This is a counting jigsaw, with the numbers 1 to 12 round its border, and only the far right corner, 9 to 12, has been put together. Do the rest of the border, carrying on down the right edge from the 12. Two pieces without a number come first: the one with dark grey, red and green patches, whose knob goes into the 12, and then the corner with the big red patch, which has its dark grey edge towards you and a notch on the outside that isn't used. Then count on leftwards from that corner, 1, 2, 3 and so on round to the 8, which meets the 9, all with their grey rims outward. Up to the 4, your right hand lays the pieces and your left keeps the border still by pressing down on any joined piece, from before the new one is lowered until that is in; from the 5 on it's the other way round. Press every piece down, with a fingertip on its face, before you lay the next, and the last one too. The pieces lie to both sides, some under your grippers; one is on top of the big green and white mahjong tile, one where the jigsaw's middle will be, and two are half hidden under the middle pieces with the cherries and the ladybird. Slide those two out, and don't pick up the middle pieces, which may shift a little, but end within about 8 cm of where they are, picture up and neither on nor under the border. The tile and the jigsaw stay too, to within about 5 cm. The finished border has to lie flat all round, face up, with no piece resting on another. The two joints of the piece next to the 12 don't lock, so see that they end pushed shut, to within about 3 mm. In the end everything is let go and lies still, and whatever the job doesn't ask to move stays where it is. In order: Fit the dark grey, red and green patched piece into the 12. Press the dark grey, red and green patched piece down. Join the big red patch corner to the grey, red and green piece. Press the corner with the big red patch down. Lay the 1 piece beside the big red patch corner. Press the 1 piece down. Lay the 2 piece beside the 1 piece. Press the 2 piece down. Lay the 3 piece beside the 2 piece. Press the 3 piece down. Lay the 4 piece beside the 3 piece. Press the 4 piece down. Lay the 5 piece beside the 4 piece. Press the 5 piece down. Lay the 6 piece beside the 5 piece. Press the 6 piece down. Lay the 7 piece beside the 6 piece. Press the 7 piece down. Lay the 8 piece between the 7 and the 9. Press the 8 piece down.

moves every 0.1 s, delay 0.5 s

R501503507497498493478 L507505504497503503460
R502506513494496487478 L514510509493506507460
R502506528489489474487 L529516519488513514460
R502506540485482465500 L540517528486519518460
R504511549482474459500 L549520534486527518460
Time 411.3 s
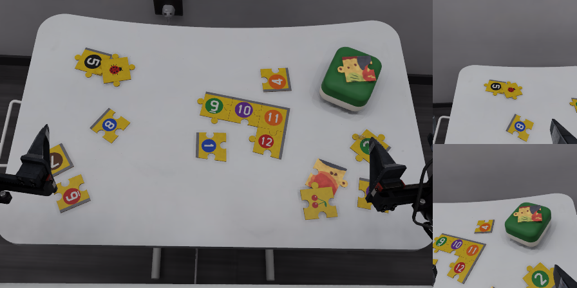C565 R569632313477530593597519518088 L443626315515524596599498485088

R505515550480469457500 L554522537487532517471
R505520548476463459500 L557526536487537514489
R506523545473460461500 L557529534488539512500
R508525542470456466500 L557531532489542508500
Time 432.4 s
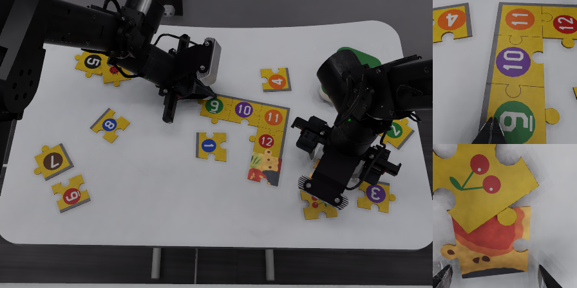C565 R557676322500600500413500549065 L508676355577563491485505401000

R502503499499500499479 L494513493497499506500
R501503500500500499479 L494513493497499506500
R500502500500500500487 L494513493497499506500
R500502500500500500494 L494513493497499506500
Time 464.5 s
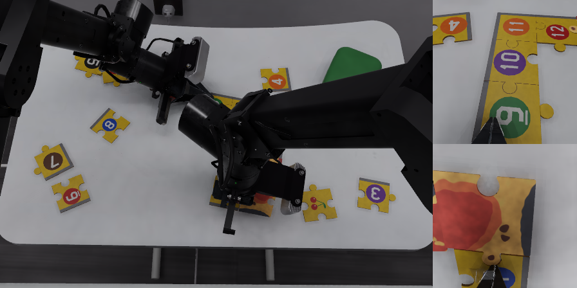C565 R515677308499600501479501402000 L507676355584553489485502401000

R503510498 L495511500500498506500
R503509498 L495511500500499506500
R503510498 L495512500500499506500
R503510498 L495512500500498506500
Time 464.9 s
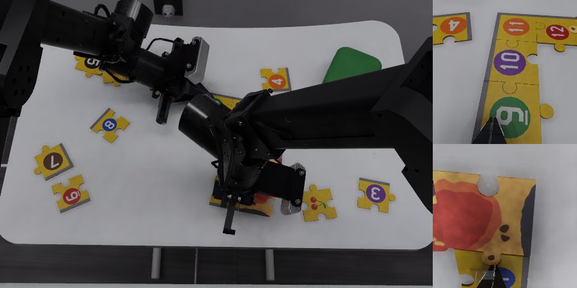C565 R515677308499600501479501402000 L507676355584553488485502401000

R503510498 L495511500500498506500
R503510498 L495511500500498506500
R503510498 L495512500500499506500
R503509498 L495512500500499506500
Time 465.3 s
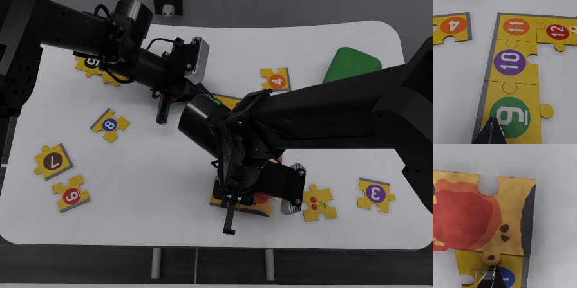C565 R515677308499600501479501402000 L507676355584553488485502401000

R501504500 L495511500500498506500
R498499502 L495511500500498506500
R499493502 L495512500500498506500
R499487501 L495512500500499506500
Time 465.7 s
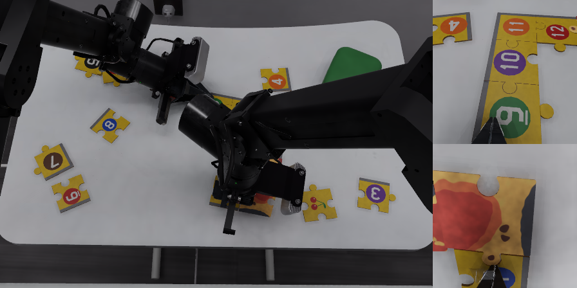C565 R515677308499600501479501402000 L507676355584553489485502401000

R508483505500496500540 L495511500500499506500
R517483508501492500540 L495511500500498506500
R538487515501484500540 L495512500500498506500
R553490519500477499536 L495512500500498506500
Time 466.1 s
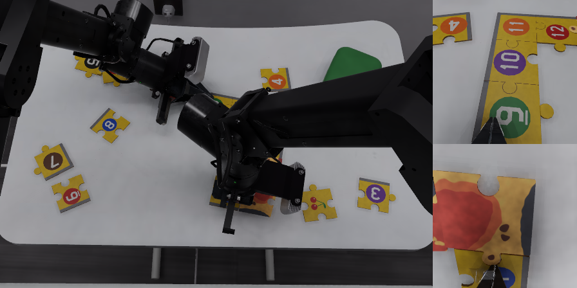C565 R515677308499600501479500402000 L507676355584553489485502401000

R562493525500471500523 L495511500500499506500
R565495526501467500510 L495511500500499506500
R566496526501466501500 L495512499500498506500
R565496527501465501500 L495512500500498505500
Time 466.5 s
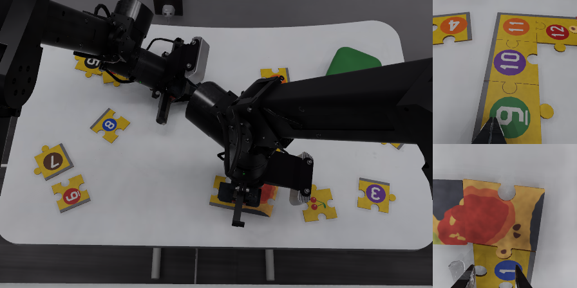C565 R518673310499600501483501402030 L507676355584553488485502401000

R566496527501465501500 L495511500500498505500
R566497527501464501500 L495511500500499506500
R560496525501466501500 L495511500500499506500
R554497523500469501500 L495511500500498506500
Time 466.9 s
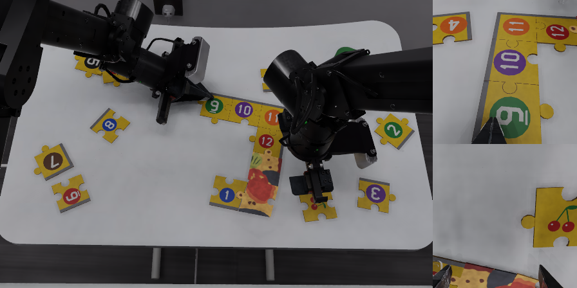C565 R545671319501600500515499401066 L507676355584553488485502401000

R537499515499477501500 L495511500500498505500
R524499509500483501500 L495511500500498505500
R508498504500490501500 L495511500500499506500
R502498503500495501500 L495511500500499506500
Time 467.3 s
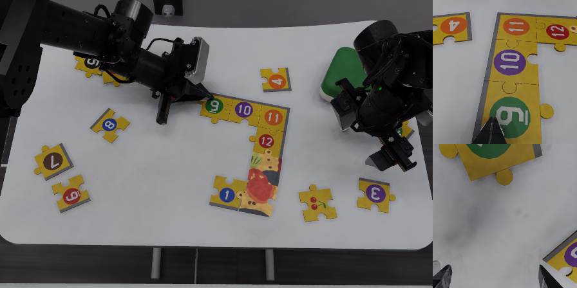C565 R571670329501600501551500414066 L507676355584553489485502401000

R498498502 L495512500499499506500
R498499502 L495512500500498505500
R498498502 L495511500500498505500
R498498502 L495511500500498506500
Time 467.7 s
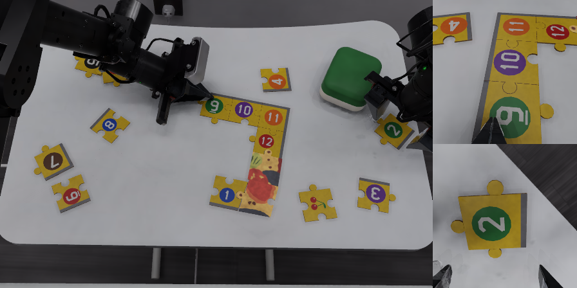C565 R585670334501600500570500429066 L507676355584553489485502401000

R499499502 L495512500500499506500
L495512500500499506500
L495511500500498506500
L495511500500498506500
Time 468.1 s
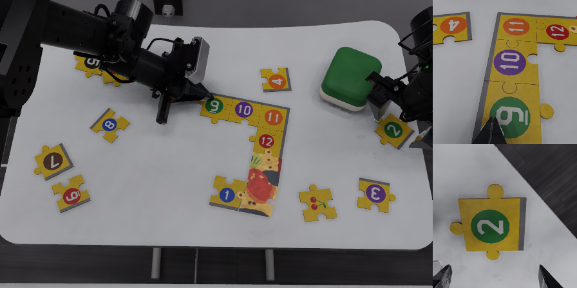C565 R585670334500600500572499431066 L507676355584553488485502401000

L495512500500498506500
L495512500500499506500
L495512500500499506500
R501506501 L495511500500498506500
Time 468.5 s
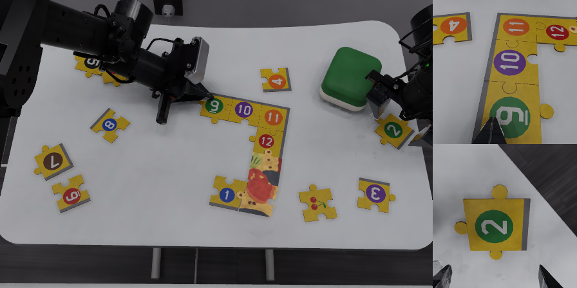C565 R585670335500600500572500431066 L507676355584553488485502401000

R503511501 L495511500500498506500
R503514502 L495511500500498506500
R503510502 L495511500500499506500
R501508502 L495512500500499506500
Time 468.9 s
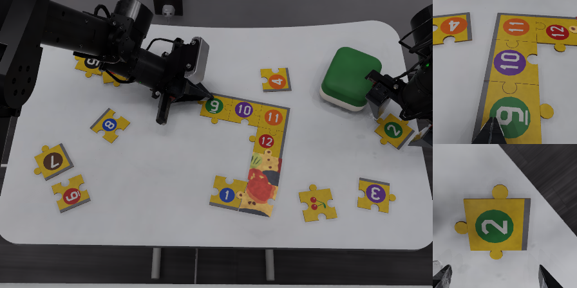C565 R585670335500600500573500431066 L507676355584553489485502401000

R501508501 L495512500500498506500
R501509500 L495511500500498506500
R501507500 L495512500500498506500
R501507500 L495512500500499506500
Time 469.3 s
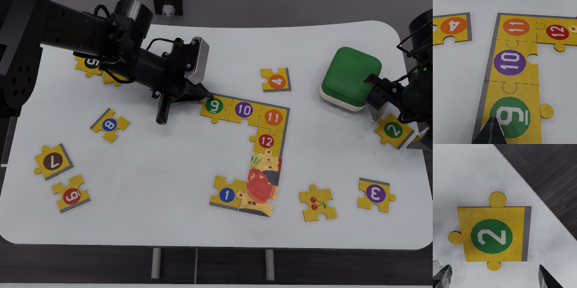C565 R586673335500600499573500431066 L507676355584553489485502401000

R500507500 L495512500500499506500
R500505500 L495511500500498506500
R500504500 L495511500500498506500
R500504500 L495512500500498506500
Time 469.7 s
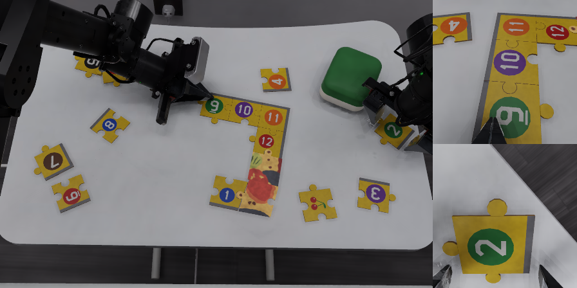C565 R586676335500600499573500431066 L507676355584553489485502401000

R500504500 L495512500500499506500
R500504500501501500479 L495511500500499506500
R500503501501501500479 L495512500500498506500
R500503500501501500487 L495512500500498506500
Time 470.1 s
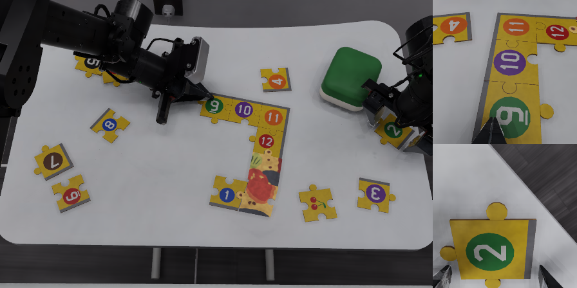C565 R586677335499600500573500431066 L507676355584553488485502401000

R500502500501500500493 L495511500500498506500
R500502500501500500493 L495511500500499506500
R500503500500500500493 L495512500500499506500
R500503500 L495512500500498506500
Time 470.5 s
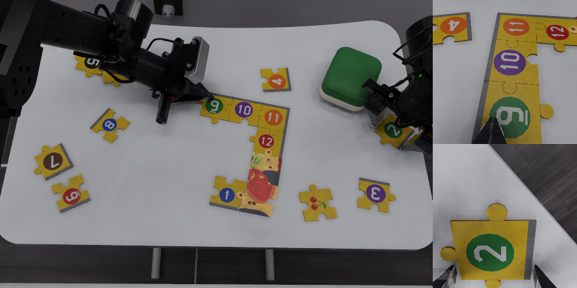C565 R586677336500600500573500431055 L507676355584553488485502401000

R500502500 L495511500500498506500
R500503500 L495511500500498506500
R500503500 L495512500500499506500
R500503500 L495511500500499506500
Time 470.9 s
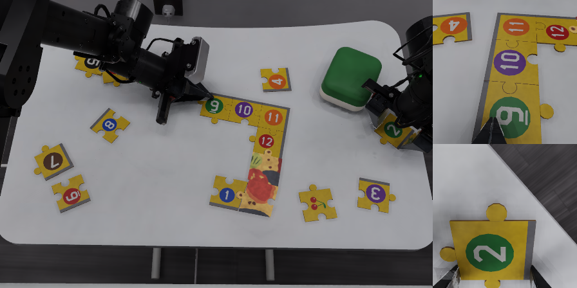C565 R586677336500600501573501431052 L507676355584553488485502401000

R500502500 L495511500500498506500
R500502500 L495512500500498506500
R500503500 L495511500500498506500
R500503500 L495511500500499506500
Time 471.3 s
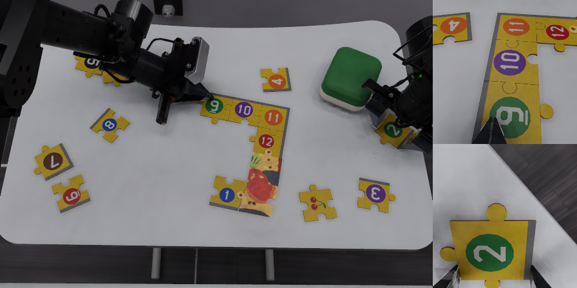C565 R586677336500600500573500431052 L507676355584553488485502401000

R500502500 L495512500500499506500
R500503500 L495512500500498506500
R500503499 L495511500500498506500
R500502500 L495511500501498506500
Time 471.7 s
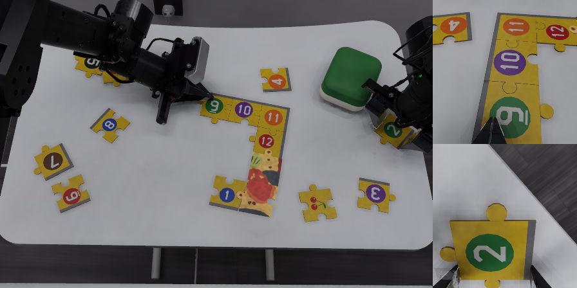C565 R586677336500600500573500431052 L507676355584553488485502401000

R500502500 L495512500500499506500
R500503500 L495512500500499506500
R500503500 L495511500500498506500
R500502500 L495511500500498506500
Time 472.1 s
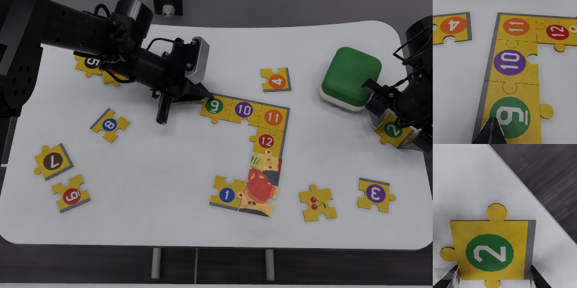C565 R586677336500600500573500431052 L507676355584553488485501401000

R500502500 L495511500500498506500
R500503500 L495512500500499506500
R500495499 L495512500500499506500
R500487500 L495511500500498506500
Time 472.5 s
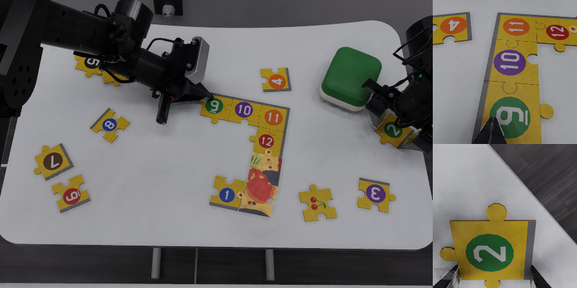C565 R586677336500600500573500431052 L507676355584553488485502401000

R492482495500503500490 L495511500500498506500
R484479493501506500490 L495512500500499506500
R466484485500512500490 L495512500500499506500
R455488478500517501490 L495511500500498506500
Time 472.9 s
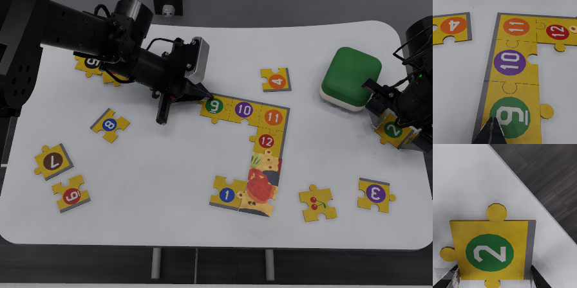C565 R586677336500600500573500431052 L507676355584553488485502401000

R445492474500522501490 L495511500500498506500
R442494475500525501490 L495511500500498506500
R439496478501526501490 L495512500500499506500
R439496481501526500490 L495512500500499506500
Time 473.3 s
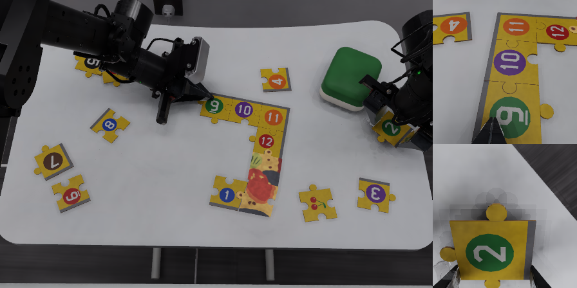C565 R583673334500600501571501430052 L507676355584553488485502401000

R439496484501526500490 L495511500500498506500
R439497486500526500490 L495512500500498506500
R440498488500526500490 L495512500500499506500
R439498490500526499490 L495511500500499506500
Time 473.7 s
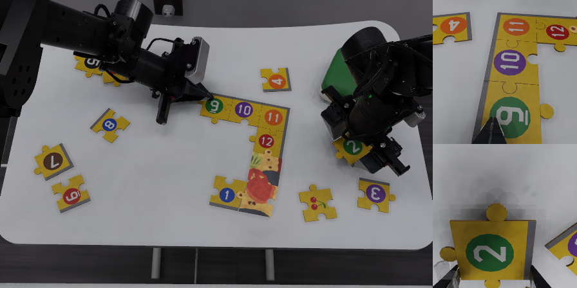C565 R560671324499600500553500415052 L507676355584553488485502401000

R438499493500526499490 L495511500500498506500
R439500495500526499490 L495512500501498505500
R445501496499525499490 L495512500501498506500
R450502497499523499490 L495511500500499506500
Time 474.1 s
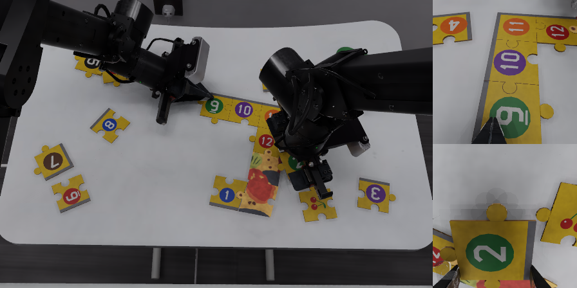C565 R538670318497600501531502405052 L507676355584553488485502401000

R466504498499517498490 L495512500500499506500
R480504499500511498490 L495512499500498506500
R493504498500506498490 L495511500500498506500
R497503496501503499490 L495511500500498506500
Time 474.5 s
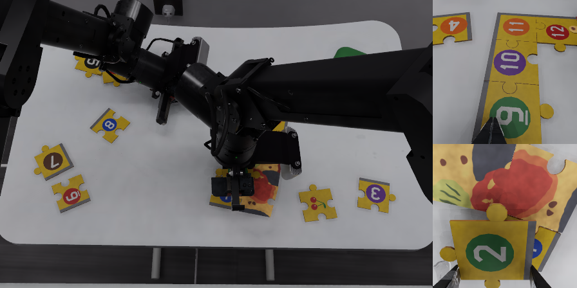C565 R510671315496600501500501400052 L507676355584552489485502401000

R499502496 L495512500499499506500
R499501498 L495511500500499506500
R500501501 L495511500500499506500
R501501501 L495512500500498506500
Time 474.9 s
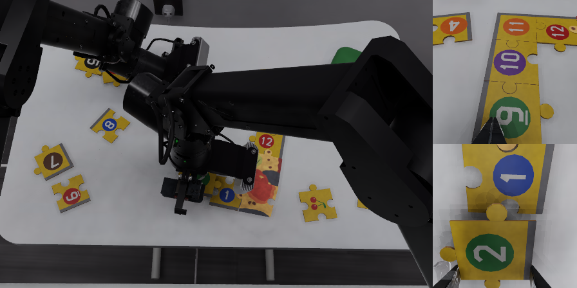C565 R497674314497600501482500402052 L507676355584553489485502401000

L495512500500498506500
R501498501 L495511500500498506500
R502498501 L495511500500499506500
R502498501 L495512500500499506500
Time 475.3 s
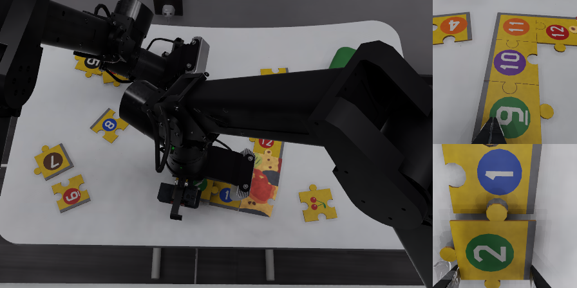C565 R496675313497600500481500402052 L507676355584553488485502401000

R502498500 L495511500500498506500
R501498500 L495511500500498506500
R500498500 L495512500500499506500
R500498500 L495512500500499506500
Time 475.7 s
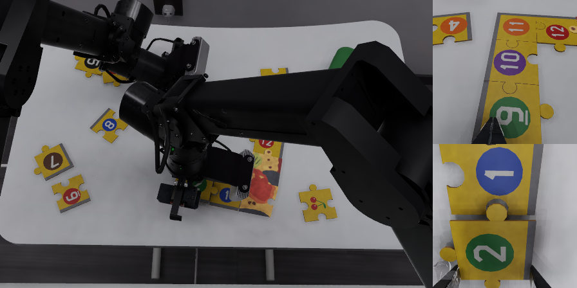C565 R496676313497600501481500402052 L507676355584553488485502401000

R500498500 L495511500500498506500
L495511500501498505500
L495512500500498505500
L495511500500499506500
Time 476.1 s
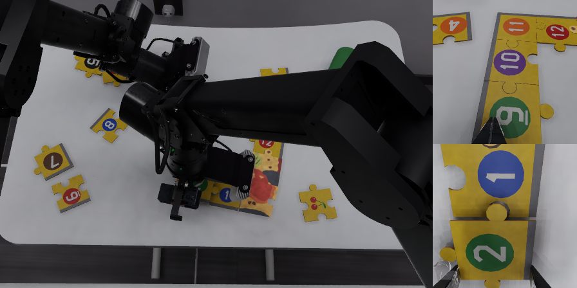C565 R496676313498600501480501402052 L507676355584553488485502401000

L495511500500499506500
L495512500500498506500
L495511500500498506500
L495511500500498506500
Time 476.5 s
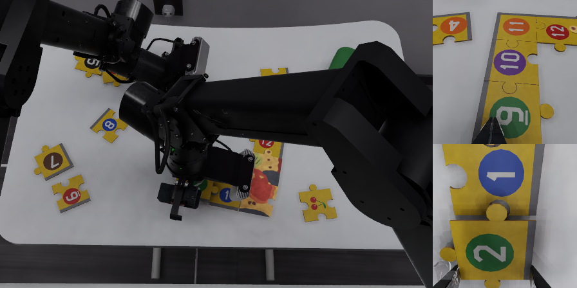C565 R496676313498600502480501402052 L507676355584553489485502401000

R499500500 L495512500500499506500
R499501500 L495512500500499506500
L495511500500498506500
R499502500 L495511500500498506500
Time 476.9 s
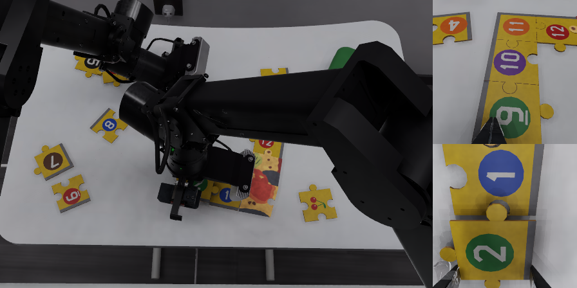C565 R496675313498600502480501402052 L507676355584553488485502401000

R499502500 L495511500500498506500
R499502500 L495512500500499506500
R499502500 L495511500500499506500
R499503500 L495511500500498506500
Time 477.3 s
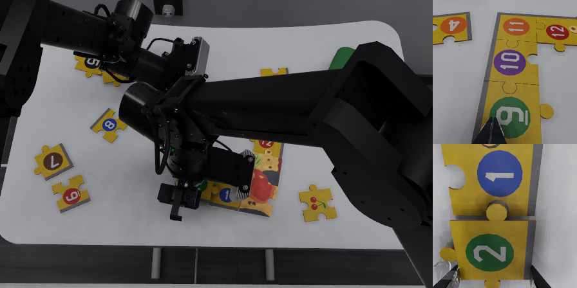C565 R496675313498600501480501402052 L507676355584553488485502401000

R500504500 L495512499500498506500
R500504499 L495512500500498506500
R500504500 L495511500500499506500
R501505500 L495511500500499506500
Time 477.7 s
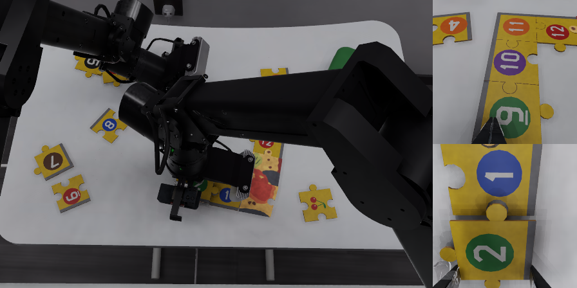C565 R496675313498600501480501402052 L507676355584553488485502401000

R501504500 L495512500500498506500
R501503500 L495511500500498505500
L495511500500498505500
L495512500500499506500
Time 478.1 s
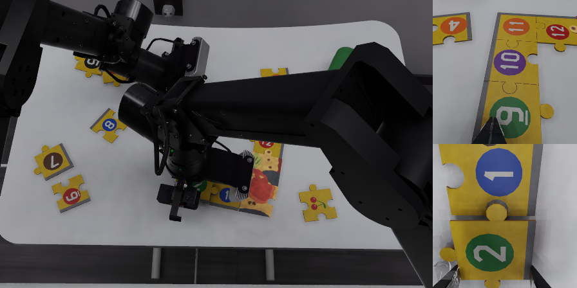C565 R496676313498600501480501402052 L507676355584553489485502401000

R501502500 L495511500500499506500
L495511500500498506500
L495512500500498506500
L495512500500498506500
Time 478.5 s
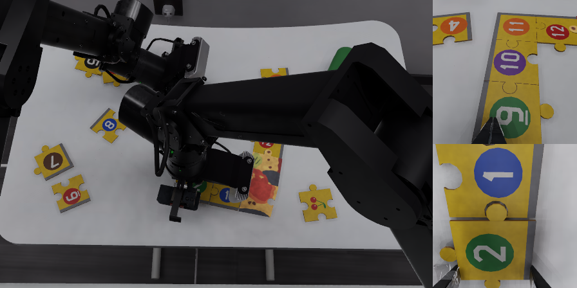C565 R496677313498600501480501402052 L507676355584553489485502401000

L495511500500499506500
L495511500500499506500
L495512500500498506500
L495511500500498506500
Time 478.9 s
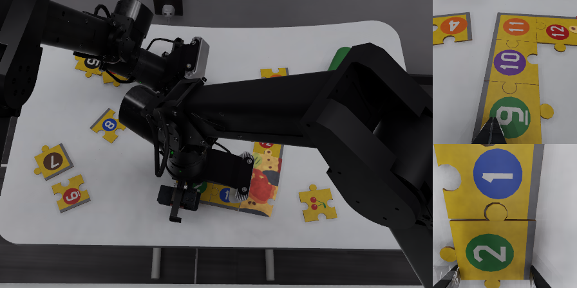C565 R496677312498600501480501402052 L507676355584553489485502401000

L495512500500499506500
R500499499500500500515 L495512500500499506500
R500498499500500500515 L495511500500498506500
R499498500500500500511 L495511500500498505500
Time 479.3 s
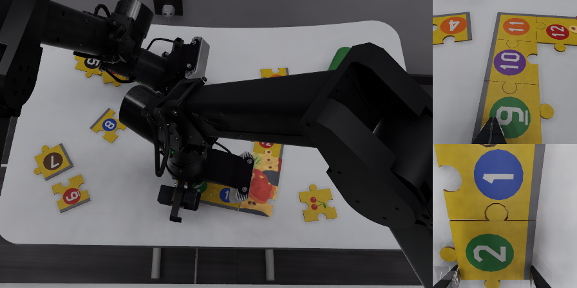C565 R496677313498600501480501402052 L507676355584553489485502401000

R498498500 L495512500500498506500
R497493501 L495511500500499506500
R497489500 L495511500500499506500
R498488499 L495512500500498506500
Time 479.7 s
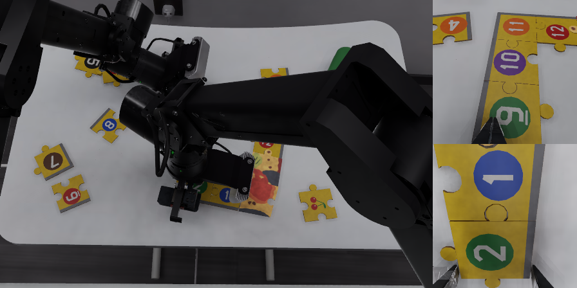C565 R496677313498600501480501402055 L507676355584553488485502401000

R499488499 L495511500500498505500
R503491499 L495511500500498505500
R508494498500500500500 L495511500500499506500
R512497498500500499500 L495511500500499506500
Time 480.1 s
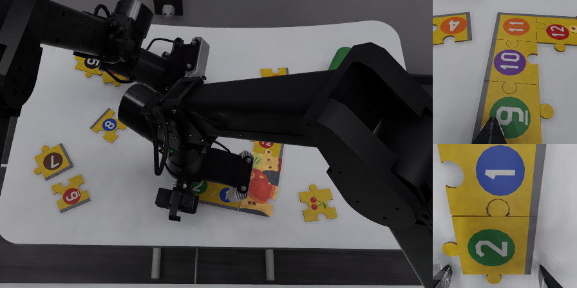C565 R496676313498600501480501402065 L507676355584553489485502401000

R514498498 L495512500500498506500
R511500499501500500460 L495512500500498506500
R507502500501500500460 L495511500500498506500
R502503501501499500460 L495511500500499506500
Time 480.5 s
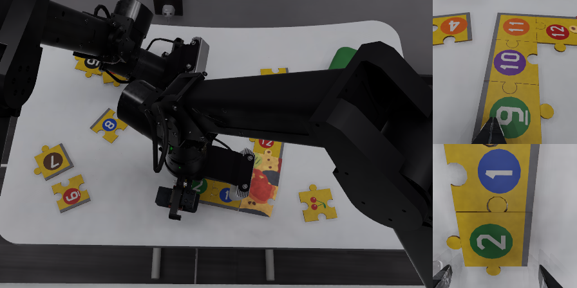C565 R497674312499600501480501402065 L507676355584553489485502401000

R500504501501499501467 L495512500500499506500
R499505501501499501480 L495512500500498506500
R500507501 L495511500500498506500
R501507500 L495511500500498506500
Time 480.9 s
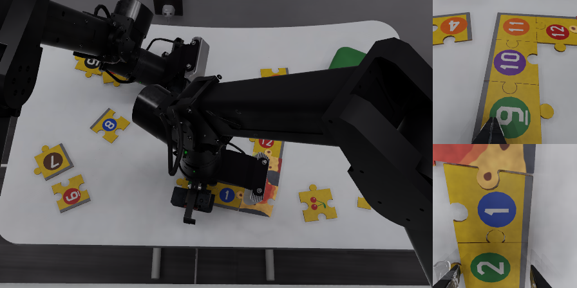C565 R502675311501600500479500402043 L507676355584553489485502401000

R502508498 L495512500500499506500
R503510498 L495511500500499506500
R504512497 L495511500500498506500
R504512497 L495512499500498506500
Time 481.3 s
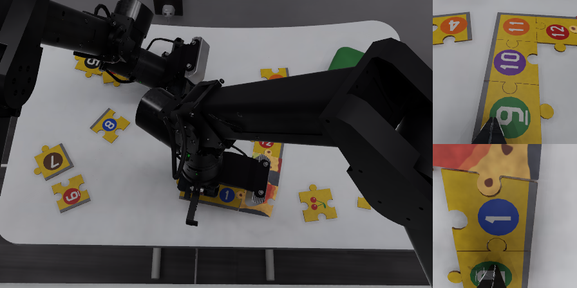C565 R502677311500600501480501402000 L507676355584553489485502401000

R504512497 L495512500500498506500
R504511497 L495512500500499506500
R504511497 L495512500500499506500
R504511497 L495511500500498506500
